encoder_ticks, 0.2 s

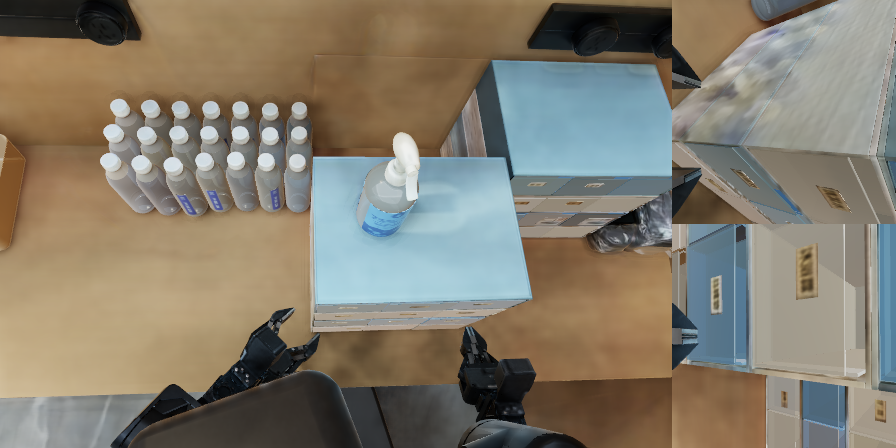R joints 88 -23 -12 -132 -31 -18 -20, 126 -384 115, 83 -25 -50, -28 -96 1, 0. L joints 12 28 -48 -136 3 46 -10, 243 -84 112, 40 -77 -50, -89 -46 0, 59. Camera 136 -53 944, 32 -18 -93, -31 -95 7
3047,1785,1915,542,1699,1846,1822,0,2183,2369,1504,502,2087,2574,1939,59

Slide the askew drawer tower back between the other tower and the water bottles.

3038,1780,1911,540,1694,1855,1820,0,2161,2330,1476,520,2073,2596,1948,59
